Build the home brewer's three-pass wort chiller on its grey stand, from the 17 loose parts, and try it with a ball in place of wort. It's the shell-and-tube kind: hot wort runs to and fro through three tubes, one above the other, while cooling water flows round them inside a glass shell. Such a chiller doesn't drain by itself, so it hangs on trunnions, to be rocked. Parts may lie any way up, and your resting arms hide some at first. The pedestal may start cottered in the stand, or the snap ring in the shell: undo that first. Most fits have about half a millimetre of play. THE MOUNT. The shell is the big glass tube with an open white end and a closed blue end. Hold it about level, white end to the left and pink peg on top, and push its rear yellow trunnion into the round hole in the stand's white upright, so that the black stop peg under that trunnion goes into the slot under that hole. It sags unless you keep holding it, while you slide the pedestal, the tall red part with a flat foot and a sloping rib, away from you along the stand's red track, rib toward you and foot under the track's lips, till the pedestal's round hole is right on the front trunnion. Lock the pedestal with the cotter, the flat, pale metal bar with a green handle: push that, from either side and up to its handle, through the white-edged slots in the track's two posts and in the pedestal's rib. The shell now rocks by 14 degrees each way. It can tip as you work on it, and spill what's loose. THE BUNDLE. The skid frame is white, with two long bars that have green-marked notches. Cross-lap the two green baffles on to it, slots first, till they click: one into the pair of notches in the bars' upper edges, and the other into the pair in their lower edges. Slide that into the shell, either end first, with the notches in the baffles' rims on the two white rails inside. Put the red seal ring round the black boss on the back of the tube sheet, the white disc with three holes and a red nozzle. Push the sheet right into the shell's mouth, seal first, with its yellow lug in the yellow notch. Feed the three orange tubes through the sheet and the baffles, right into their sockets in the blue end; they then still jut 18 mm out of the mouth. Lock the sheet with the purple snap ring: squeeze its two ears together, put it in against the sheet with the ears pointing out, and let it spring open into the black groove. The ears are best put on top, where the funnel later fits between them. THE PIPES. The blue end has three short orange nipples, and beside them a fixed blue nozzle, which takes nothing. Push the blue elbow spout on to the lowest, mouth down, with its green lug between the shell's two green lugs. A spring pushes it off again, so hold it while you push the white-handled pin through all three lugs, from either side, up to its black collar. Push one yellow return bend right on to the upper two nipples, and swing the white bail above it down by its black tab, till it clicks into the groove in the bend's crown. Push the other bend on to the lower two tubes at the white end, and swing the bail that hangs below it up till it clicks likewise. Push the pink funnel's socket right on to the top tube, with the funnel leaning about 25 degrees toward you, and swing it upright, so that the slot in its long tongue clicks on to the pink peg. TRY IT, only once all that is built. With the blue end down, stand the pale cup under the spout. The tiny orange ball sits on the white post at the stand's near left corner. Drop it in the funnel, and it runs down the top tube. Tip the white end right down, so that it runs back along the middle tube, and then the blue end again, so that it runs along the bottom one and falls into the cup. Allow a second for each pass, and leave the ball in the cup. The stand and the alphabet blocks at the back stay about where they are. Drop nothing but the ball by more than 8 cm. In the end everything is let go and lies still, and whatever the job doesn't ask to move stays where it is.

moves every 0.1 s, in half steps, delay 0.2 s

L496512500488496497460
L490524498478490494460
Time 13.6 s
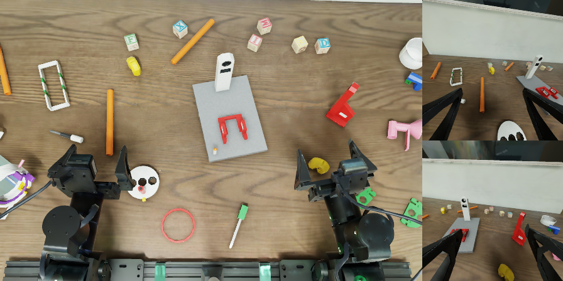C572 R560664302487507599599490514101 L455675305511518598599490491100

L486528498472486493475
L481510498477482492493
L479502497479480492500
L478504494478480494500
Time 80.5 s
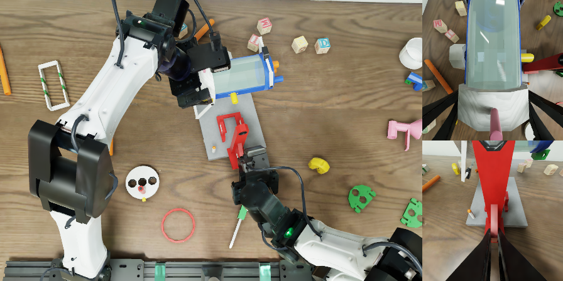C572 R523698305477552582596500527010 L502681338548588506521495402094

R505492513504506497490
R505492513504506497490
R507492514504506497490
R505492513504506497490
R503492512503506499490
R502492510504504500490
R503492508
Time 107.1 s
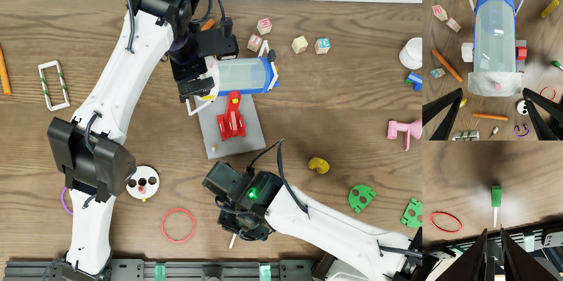C572 R520701268496599487595499470021 L499671339527596502523496403100

R515526525523514489500
R517522526512512493500
R514520518507506494500
R509516513506504496500
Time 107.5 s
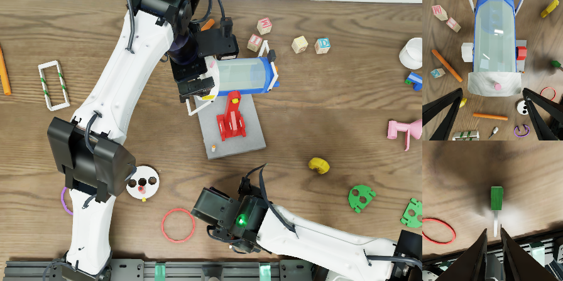C572 R520706267502600499594498467021 L499671339527596502523496403100

R507516512506504496500
R507516512504504495500
R507516512504502497500
R507510508
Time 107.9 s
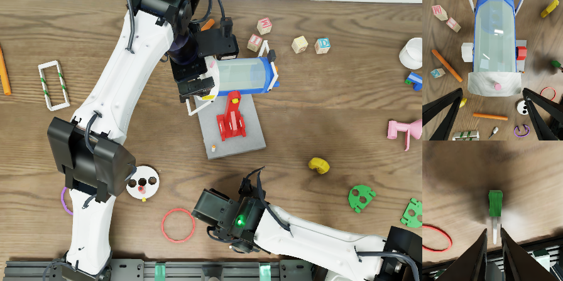C572 R521709268502600500594498467021 L499671339527596502523496403100

R506504505
R504500506
R503500508
R503500508
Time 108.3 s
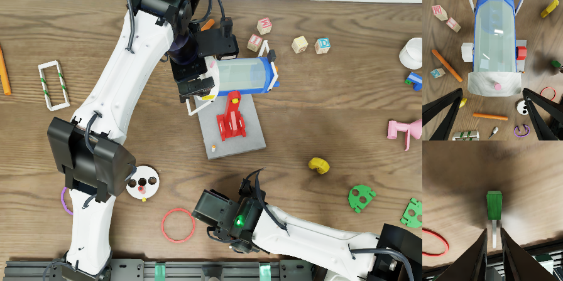C572 R521710268503600500594498466021 L499671339527596502523496403100

R503500508
R503500508
R503500508
R504498506
R502498505
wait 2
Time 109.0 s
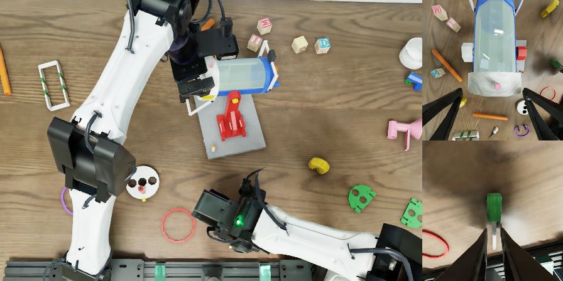C572 R521710268503600502594497466021 L499671339527596502523496403100

hold
R500498500500500500479
R500500500500500500479
R500500500500500500495
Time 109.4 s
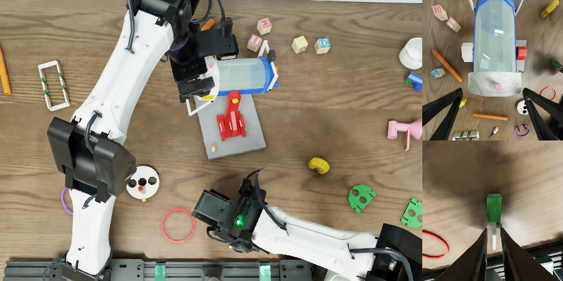C572 R521710269503600502594497466005 L499671339527596502523496403100

R500500500500500500495
R500500500500500500495
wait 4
R494462504503500504495 L498496499500500500460
R486426507503500508495 L496490498500500500460
R468424525517474521495 L496484505503500499460
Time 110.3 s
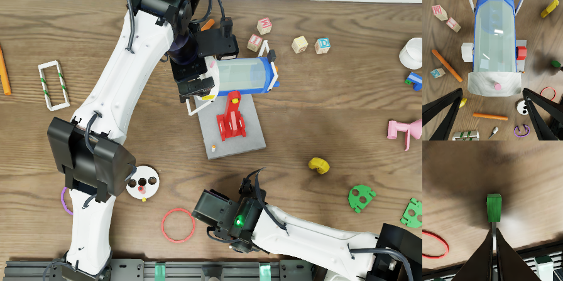C572 R522710268505600501594496466005 L499671338527596501523495403087

R450440545528448533495 L496484505501500498460
R453458553542418529495 L496488505501502498460
R460468556551402522495 L499490506502502496485
R467466555564394510495 L497488501501502498492
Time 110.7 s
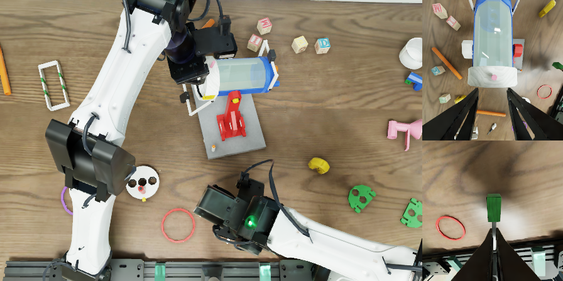C572 R515699273488598513598514483005 L498668338527596502523495403041

R472462555572392503495 L497486501
R476452555582394495495 L494480493499498497500
R481446555590400487495 L493474483498492495500
R487438551596408479495 L503472484501494494500
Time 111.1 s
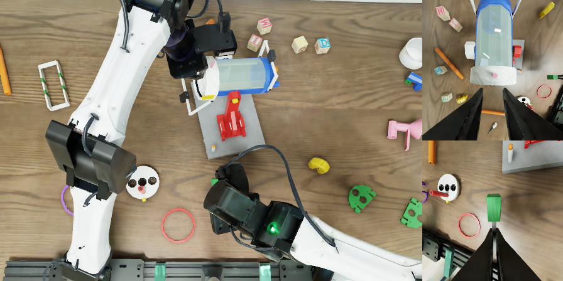C572 R508692282465586536590521538005 L497666338527596502523495403034

R492434549601414473495 L515466483504496491500
R498428546608424465495 L516458476505496489500
R503424539612432460495 L512452470506494487500
R510430531605448457495 L509442453505488485500
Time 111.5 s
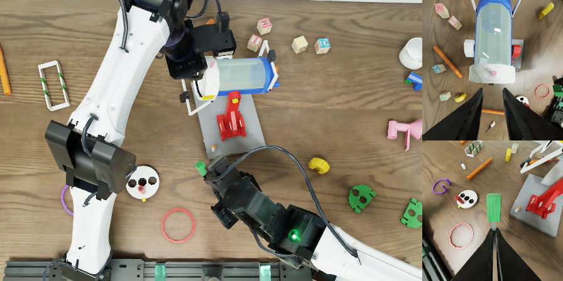C572 R505681289447563558566488574005 L497666337527596502526494404034

R515436525597460455495 L509434440502484481500
R514462518573470457495 L504424409499474475500
R512484512555478460495 L501422385495468469500
R506500505532486471495 L497436361488462461500
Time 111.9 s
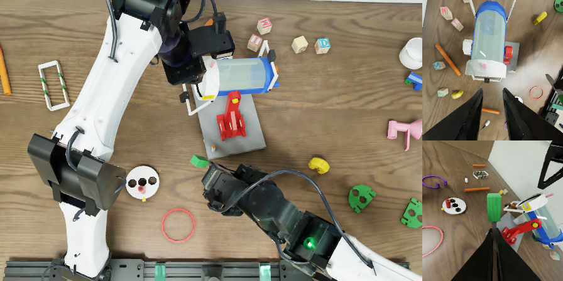C572 R506671293441538571545442568005 L497660330531595505533494406034

R502500501519490483495 L494452353483458457500
R498498499511494492495 L488482353475454455500
R499500497506496496495 L485504360469454454500
L489522375467460458500
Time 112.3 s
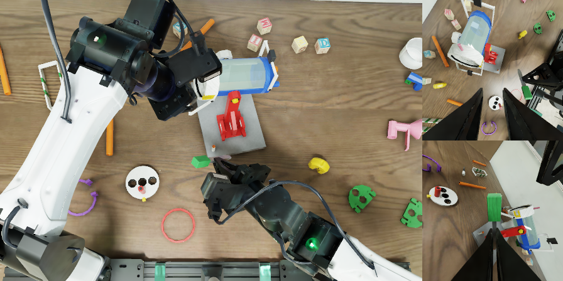C572 R507671294442536573534429562005 L495652309546588510549484415034

R497500496 L494528387468466460500
R497498496 L499524418473476469500
R497498496 L501520438475486477500
L505510467485492484500
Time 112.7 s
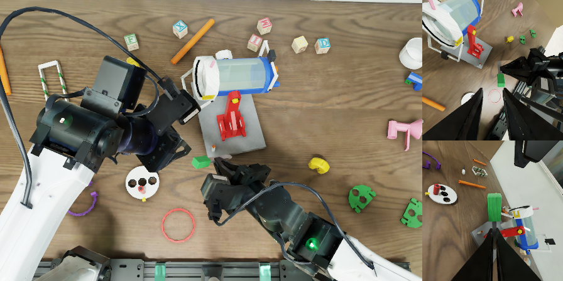C572 R507671294442535573533428561005 L494656290559580508559464428034

L505504480492496489500
L503496488497498492500
L503496488499498493500
L502496490499500493500
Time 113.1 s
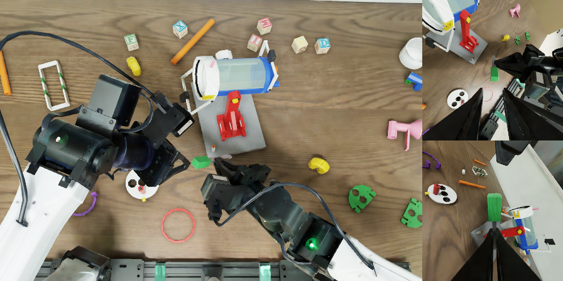C572 R507672294442535573533428561005 L495658287562579505560458432033

L502496490499500493500
L502498492
L502500496
L501500498
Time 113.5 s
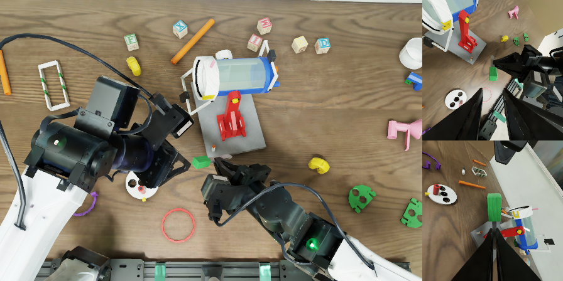C572 R508671294442535573533428561005 L495657286564577505559456432034

hold
hold
hold
L510516502506502505500
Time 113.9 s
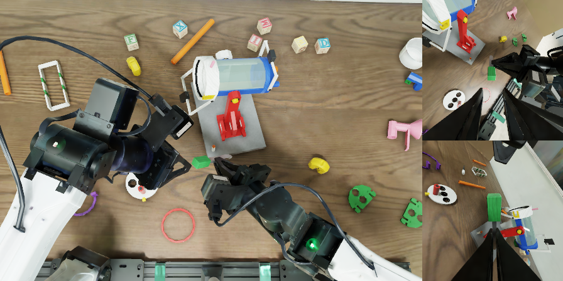C572 R508671294442535573533428561005 L495657286565576506558455432033

L520534505513504510500
L524552505508504515500
L522562506501502516500
L515554510499498515500
L514548509497498512500
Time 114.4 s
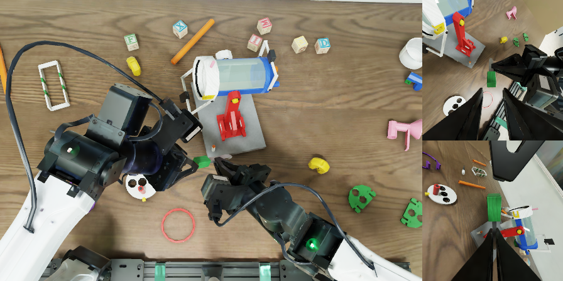C572 R508671294442535573533428561005 L499662287564577508557460428033

L513538506498496510500
L513534506498498510500
L506518501498498504500
L500500500500498500500
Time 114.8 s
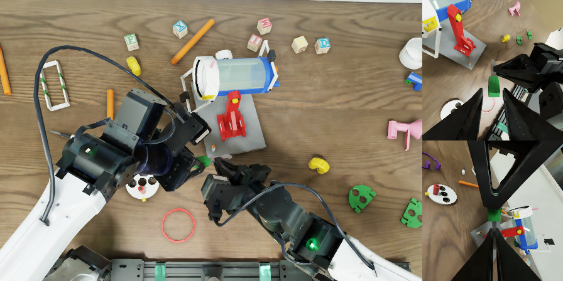C572 R508671294442535573533428561005 L502667288562578508558461428033

hold
L501494498
hold
hold
